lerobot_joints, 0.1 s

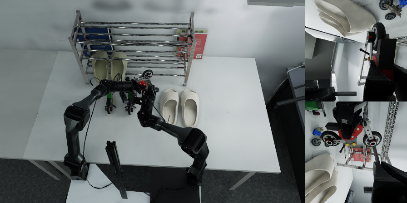R joints 57 94 -69 -83 58 17, 372 -62 273, 96 -10 -26, 25 -5 97, 8. L joints -17 114 -82 -84 46 -85, 441 -3 180, 34 -86 -39, 88 43 -19, 23. Camera -349 -123 1351, 51 4 -86, 6 -100 -1
{"right_j1.pos": 56.7, "right_j2.pos": 94.2, "right_j3.pos": -68.6, "right_j4.pos": -83.1, "right_j5.pos": 58.0, "right_j6.pos": 17.2, "right_grip.pos": 8, "left_j1.pos": -16.7, "left_j2.pos": 113.6, "left_j3.pos": -82.0, "left_j4.pos": -84.0, "left_j5.pos": 45.9, "left_j6.pos": -85.1, "left_grip.pos": 23}

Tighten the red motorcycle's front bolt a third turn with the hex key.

{"right_j1.pos": 55.7, "right_j2.pos": 96.6, "right_j3.pos": -70.6, "right_j4.pos": -83.6, "right_j5.pos": 59.5, "right_j6.pos": 17.7, "right_grip.pos": 0, "left_j1.pos": -16.7, "left_j2.pos": 113.6, "left_j3.pos": -82.0, "left_j4.pos": -84.0, "left_j5.pos": 45.9, "left_j6.pos": -85.1, "left_grip.pos": 0}
